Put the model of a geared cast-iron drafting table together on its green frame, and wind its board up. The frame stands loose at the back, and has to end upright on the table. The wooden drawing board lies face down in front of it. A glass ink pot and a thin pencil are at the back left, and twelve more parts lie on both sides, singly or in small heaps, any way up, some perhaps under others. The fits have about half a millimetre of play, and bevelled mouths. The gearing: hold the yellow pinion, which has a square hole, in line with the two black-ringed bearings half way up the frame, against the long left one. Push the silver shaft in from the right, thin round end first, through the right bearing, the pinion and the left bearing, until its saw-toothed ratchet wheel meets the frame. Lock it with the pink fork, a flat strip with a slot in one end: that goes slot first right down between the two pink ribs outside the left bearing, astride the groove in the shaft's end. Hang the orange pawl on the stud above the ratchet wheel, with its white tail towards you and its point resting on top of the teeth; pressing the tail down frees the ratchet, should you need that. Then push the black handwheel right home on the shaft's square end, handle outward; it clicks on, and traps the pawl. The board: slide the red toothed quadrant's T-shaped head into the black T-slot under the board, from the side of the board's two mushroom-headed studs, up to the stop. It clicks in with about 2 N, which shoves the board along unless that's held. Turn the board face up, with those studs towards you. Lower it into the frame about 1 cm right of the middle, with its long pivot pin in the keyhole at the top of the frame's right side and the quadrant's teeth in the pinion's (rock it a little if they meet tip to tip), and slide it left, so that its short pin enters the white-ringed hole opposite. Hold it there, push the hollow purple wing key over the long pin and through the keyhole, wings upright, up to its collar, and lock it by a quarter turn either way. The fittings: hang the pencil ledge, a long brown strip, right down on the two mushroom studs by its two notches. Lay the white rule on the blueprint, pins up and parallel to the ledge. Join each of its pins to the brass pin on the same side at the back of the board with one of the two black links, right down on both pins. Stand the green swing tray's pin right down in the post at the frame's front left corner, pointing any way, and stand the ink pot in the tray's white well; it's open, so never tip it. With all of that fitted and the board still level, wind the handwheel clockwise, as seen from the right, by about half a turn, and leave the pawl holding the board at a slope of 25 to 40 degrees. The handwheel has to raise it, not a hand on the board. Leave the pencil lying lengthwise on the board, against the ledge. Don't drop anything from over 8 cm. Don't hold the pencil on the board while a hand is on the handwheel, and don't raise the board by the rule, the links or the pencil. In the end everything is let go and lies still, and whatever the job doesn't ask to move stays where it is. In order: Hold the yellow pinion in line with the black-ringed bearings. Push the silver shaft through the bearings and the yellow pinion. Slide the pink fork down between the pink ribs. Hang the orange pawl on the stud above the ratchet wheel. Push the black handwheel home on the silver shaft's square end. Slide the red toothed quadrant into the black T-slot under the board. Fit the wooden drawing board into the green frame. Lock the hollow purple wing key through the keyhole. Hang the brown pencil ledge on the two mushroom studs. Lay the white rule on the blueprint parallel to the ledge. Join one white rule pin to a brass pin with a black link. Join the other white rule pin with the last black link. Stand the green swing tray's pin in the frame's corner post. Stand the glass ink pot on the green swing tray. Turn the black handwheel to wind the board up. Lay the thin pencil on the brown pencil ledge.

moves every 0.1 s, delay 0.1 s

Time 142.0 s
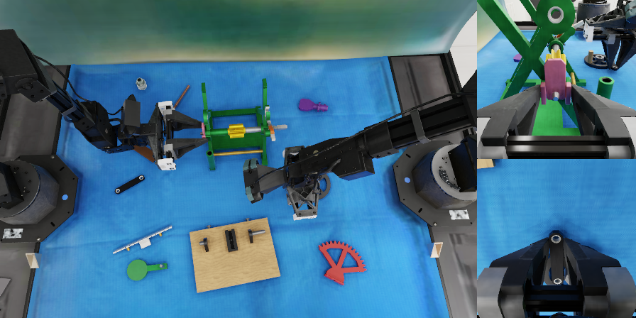C569 R535689302503600502489498599013 L483670334600499508508501400030

R495467499
R494476499
R494485498
R494492498
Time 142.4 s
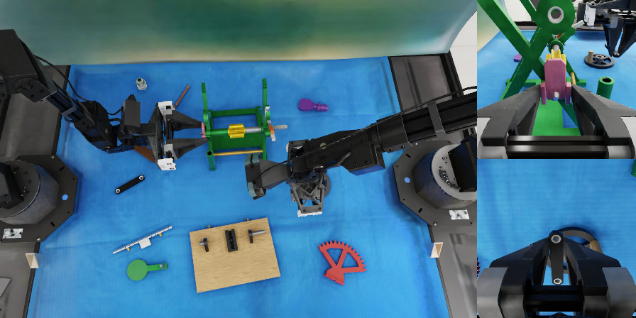C569 R535682303503600503488498599013 L483670334600499508508501400030

R494493498
R493493498
R493493498
R495495499
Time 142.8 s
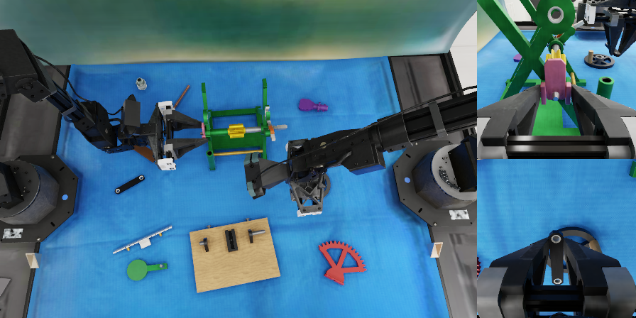C569 R534681303502600503488498599013 L483670334600499508508501400030

R497497499
R499499499
hold
hold
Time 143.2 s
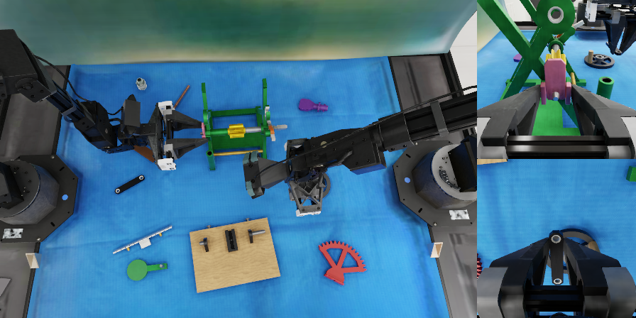C569 R533680302501600503488497599013 L483670334600499508508501400030

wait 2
R498503489500502500490
R496506478499504501490
R496509467499505501490
R497512465499505500490
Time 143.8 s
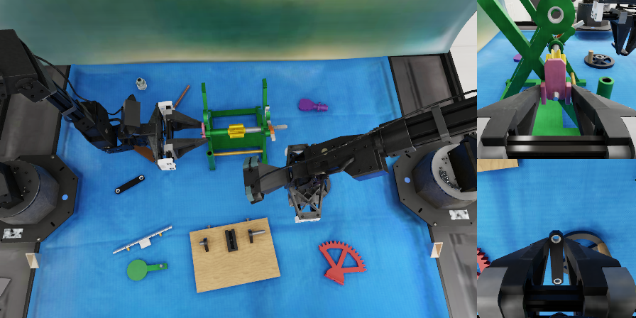C569 R533681296500600502492498600013 L483670334600499508508501400030

R497512469499504500490
R499510476499504500490
R499513486
R501516493
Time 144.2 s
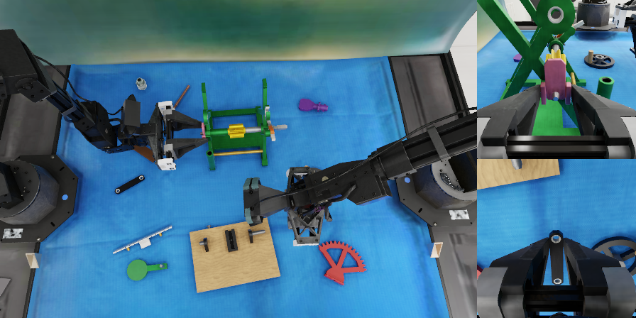C569 R532684287498600501496499600013 L483670334600499508508501400030

R500516497
R502515498
R503515499
R505512499
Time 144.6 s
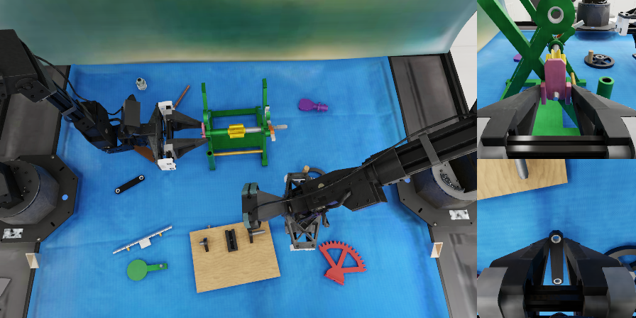C569 R531687286497600501496499600013 L483670334600499508508501400030

R505512500
R506513501500501497490
R506514501
R507512501
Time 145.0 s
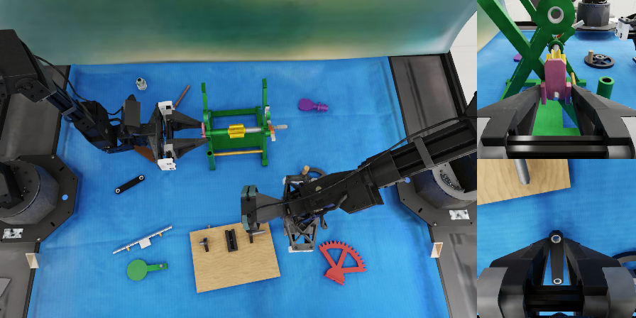C569 R531689285498600501497499600013 L483670334600499508508501400030

R507509501
R508508501
R508507502
R507507501
R507507501
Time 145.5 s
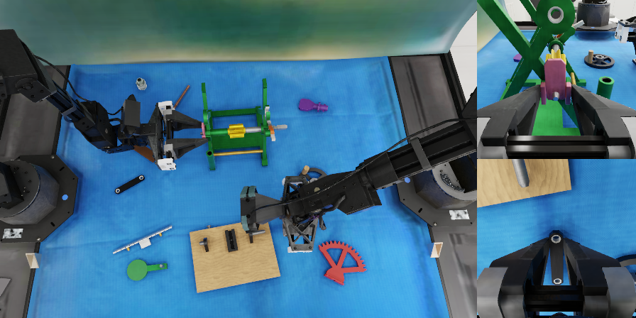C569 R531691285498600501497499600013 L483670334600499508508501400030

R506505501
R504503501
hold
hold
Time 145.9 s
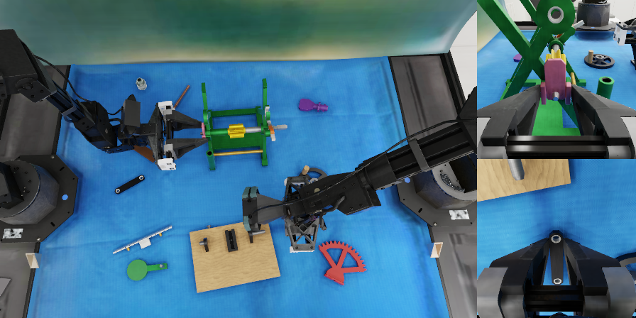C569 R532692286500600501497499600013 L483670334600499508508501400030

hold
hold
R500500500500500500519
R500500500500500500519
R500500500500500500515
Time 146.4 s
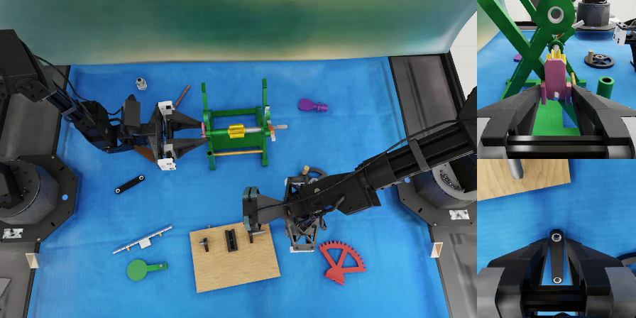C569 R532692286500600501497499600029 L483670334600499508508501400030

hold
hold
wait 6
R500488500
R500477500
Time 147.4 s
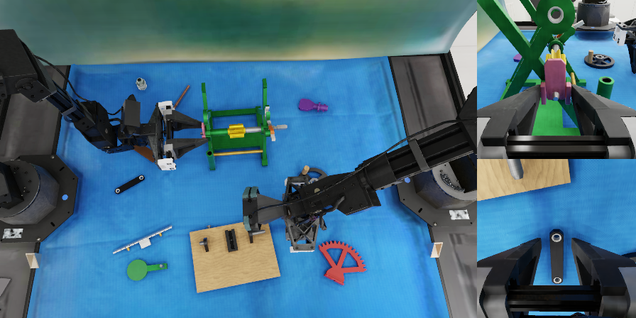C569 R533692286501600501497499600031 L483670334600499508508501400030

R499467502500506501500
R498463505500512502500
R497472509500517503500
R497482513500521503500
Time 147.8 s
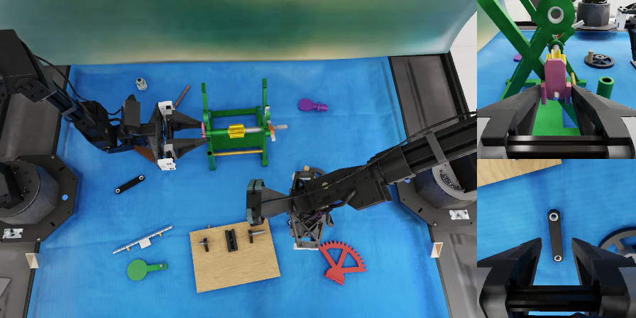C569 R535683287502600502509498600031 L483670334600499508508501400030

R499489515500522503500
R502492516500522502500
R504494515500523502500
R504495514500523501500
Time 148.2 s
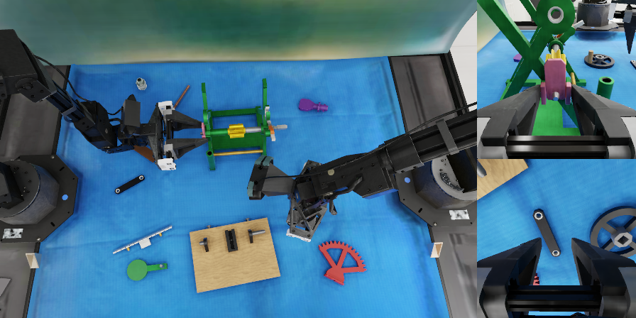C569 R535681291501600501536498593031 L483670334600499508508501400030

R504496514500523501500
R505496514500523501500
R505496514500522501500
R505495514500522502500
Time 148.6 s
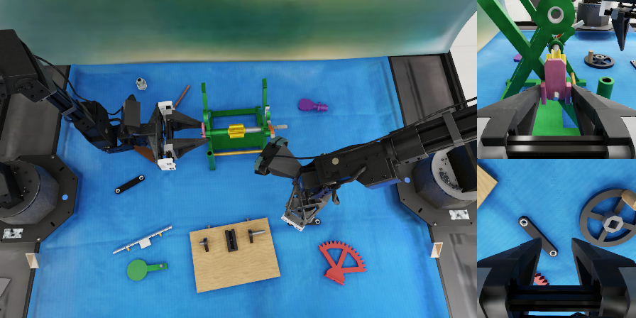C569 R537680295501600501561498579031 L483670334600499508508501400030

R505495514500523502505
R505496514500523502505
R506496513500523501500
R506497513500522501500
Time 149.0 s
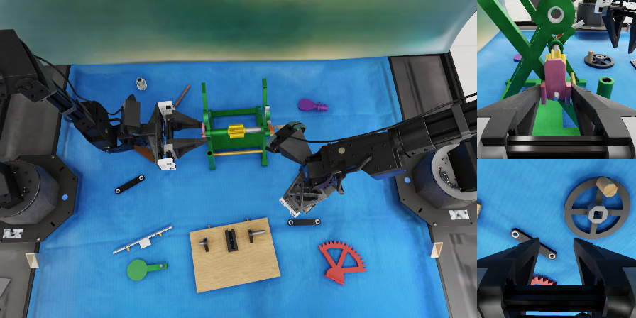C569 R539680299500600501581499559035 L483670334600499508508501400030

R507497513500522501500
R506497513500523501500
R507497513500523501500
R507498513500523501500
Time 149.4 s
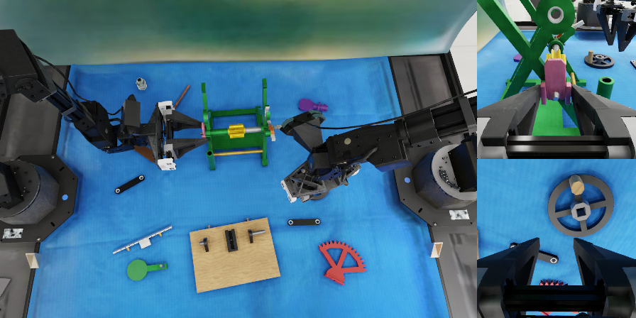C569 R541679303500600501594500534035 L483670334600499508508501400030

R507498513500522501500
R507498511500520501500
R505498509500514500500
R505498508500513500500
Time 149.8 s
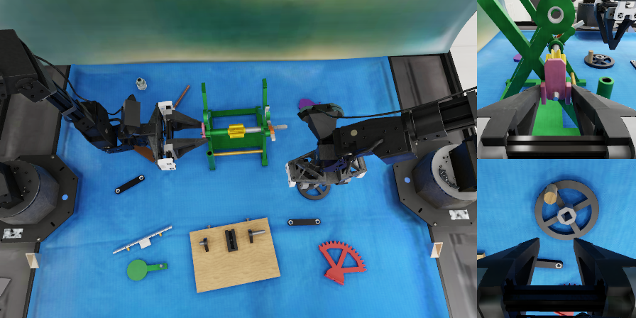C569 R543679306500600500599500510035 L483670334600499508508501400030

R505498508500514500500
R505499508501514500500
R505499508501512500500
R505499507500511500500
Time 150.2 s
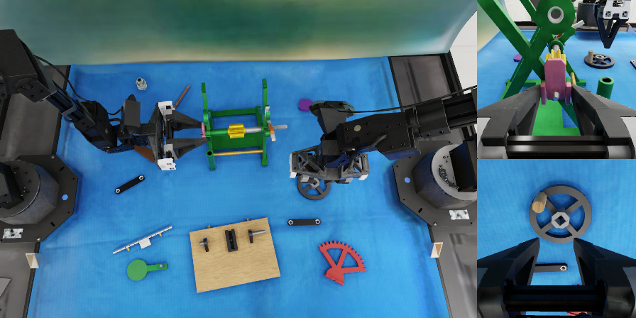C569 R544679308500600500600500494035 L483670334600499508508501400030

R503499506500507501500
R502499504500503500500
R501499503
R500499502
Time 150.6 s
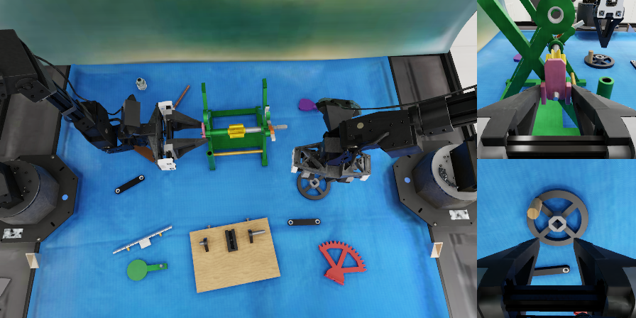C569 R545679309500600500599500488035 L483670334600499508508501400030

R500499502
R500499502
R499499502
R499499502
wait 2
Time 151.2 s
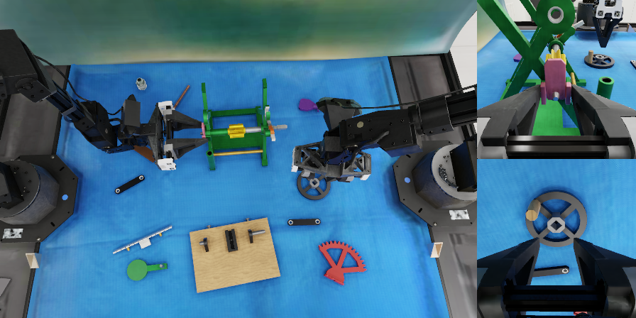C569 R545679309500600500599500488035 L483670334600499508508501400030

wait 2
R498508500
R498515500501501501500
R500515500
R504517500
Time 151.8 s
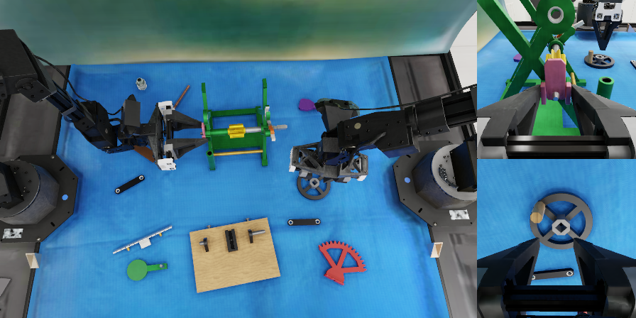C569 R543681310498600501599502486035 L483670334600499508508501400030

R505517499
R505517499
R506514499
R506513499
